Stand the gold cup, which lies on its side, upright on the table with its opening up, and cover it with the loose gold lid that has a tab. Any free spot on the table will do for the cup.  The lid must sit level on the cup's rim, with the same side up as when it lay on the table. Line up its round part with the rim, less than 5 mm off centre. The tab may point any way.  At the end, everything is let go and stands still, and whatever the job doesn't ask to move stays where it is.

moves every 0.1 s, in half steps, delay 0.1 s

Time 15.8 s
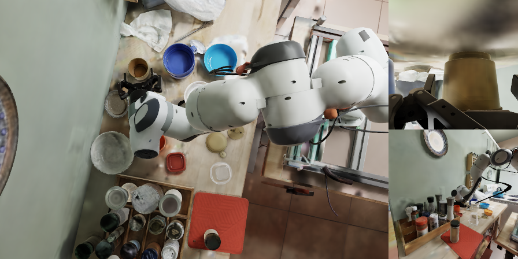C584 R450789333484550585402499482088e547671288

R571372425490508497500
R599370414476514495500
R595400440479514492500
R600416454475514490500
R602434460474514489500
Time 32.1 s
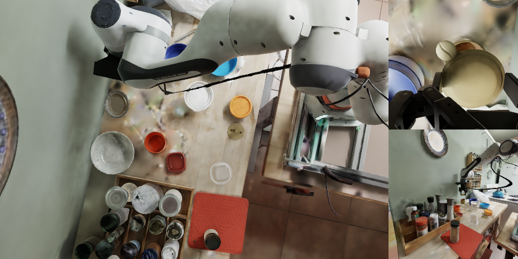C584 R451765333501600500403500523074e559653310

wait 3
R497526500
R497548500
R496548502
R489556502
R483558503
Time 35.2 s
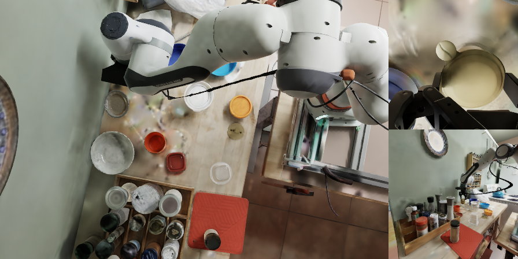C584 R452781333500600501403500523074e554658310

R494506501
R496506499
R497506500
R500506500
R502506501
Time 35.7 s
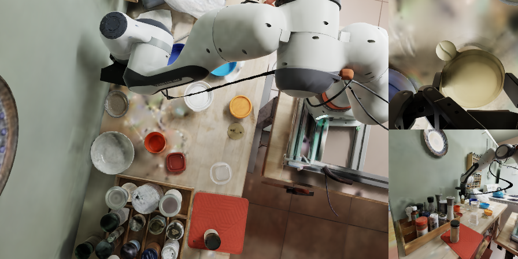C584 R451781333500600500403500523074e553658310

R502504501
R502504501
R502504501500500500514
R503504500500500500514
R503504500500500500514
R502498501500500500506
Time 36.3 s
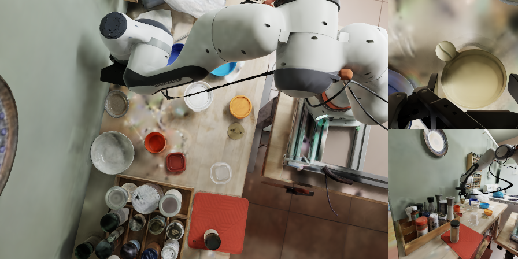C584 R451783333500600500403500523085e553659310

R500476500
R500456500
R501428498
R508404499
R516390499
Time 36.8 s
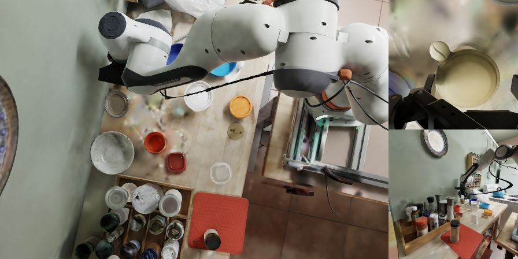C584 R449780333498600500403498523088e553658311

R522386501
R525414503502500494500
R526446504503500492500
R527472507505500494500
R526486509506500492500
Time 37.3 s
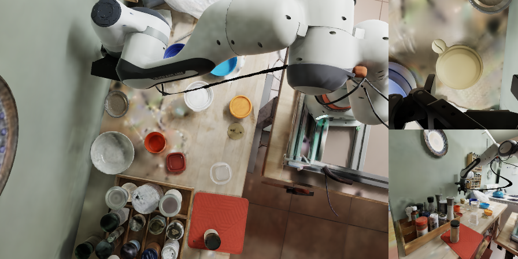C584 R448766331497600498403497523088e558654311

R526488509506500492500
R526488509506500492500
R520486507504500495500
R514486505
R510488500
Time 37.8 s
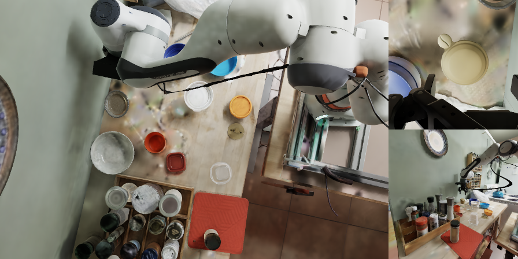C584 R450766333500600500402500522088e558653311

R507494497
R505500496
R504504498
R503504500
hold
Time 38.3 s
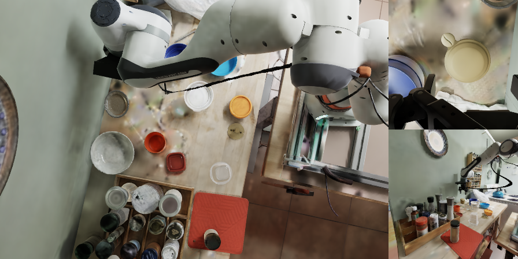C584 R451764332501600500403501522088e560652311

hold
hold
R497500500
hold
hold
R497500500
R497500500
R497500500
R497502500
R497502500
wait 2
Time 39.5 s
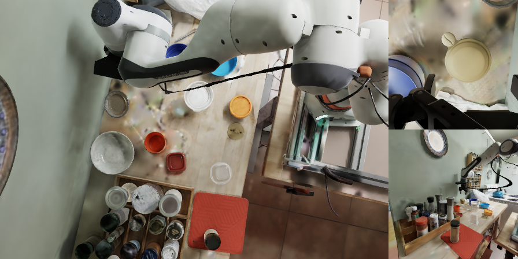C584 R452764333500600500403500523088e560652311

hold
hold
hold
hold
hold
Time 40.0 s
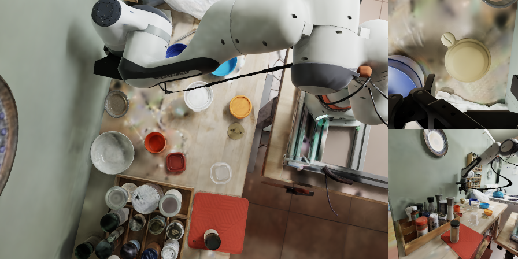C584 R451764333500600500403500523088e560652311

hold
hold
hold
hold
hold
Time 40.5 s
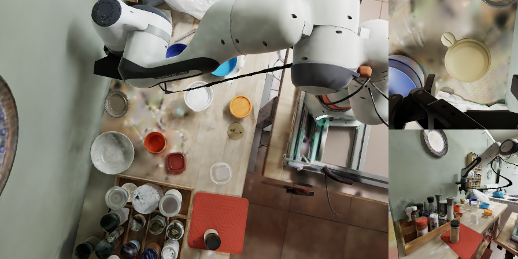C584 R451764333500600500403500523088e560652311

hold
